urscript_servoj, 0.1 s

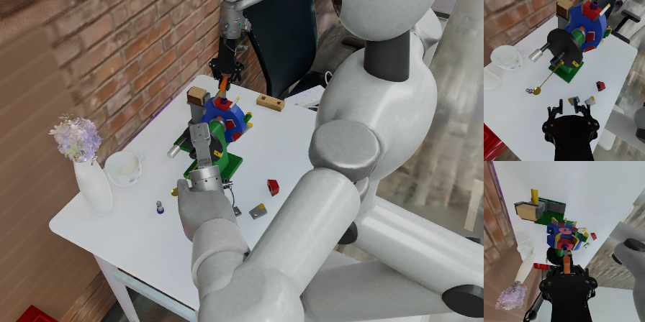R joints 126 35 -125 -97 -126 -29 -60, 410 -89 280, 0 25 -97, -97 -23 -6, 14. L joints -94 83 122 -132 -76 27 -1, 317 146 151, 35 -55 -75, -76 -64 11, 27. Camera -76 710 983, 32 -60 -73, -88 -47 0
servoj([2.1961, 0.6059, -2.1848, -1.6934, -2.1955, -0.5005, -1.0548]) # right
rq_move(206) # right
servoj([-1.6322, 1.4432, 2.1346, -2.2978, -1.3259, 0.4787, -0.0261]) # left
rq_move(157) # left

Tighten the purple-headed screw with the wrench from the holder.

servoj([2.1945, 0.6057, -2.1844, -1.6952, -2.1874, -0.5173, -1.0415]) # right
rq_move(255) # right
